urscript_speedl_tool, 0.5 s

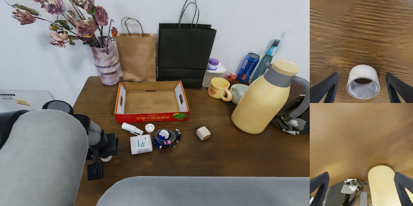R 400 290 187, 0 100 0, -86 0 50, 89. L -173 530 249, 2 100 0, -99 2 -17, 65. Base. Camera 554, 1 71 70, 100 -1 0

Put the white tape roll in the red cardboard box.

speedl(in_tool([0.000, 0.000, 0.000, 0.00, 0.00, 0.00]), a=5) # right
rq_move(2) # right
speedl(in_tool([-0.005, 0.002, 0.006, -0.02, -0.01, 0.00]), a=5) # left
rq_move(255) # left
set_base([0.000, 0.000, 0.000])
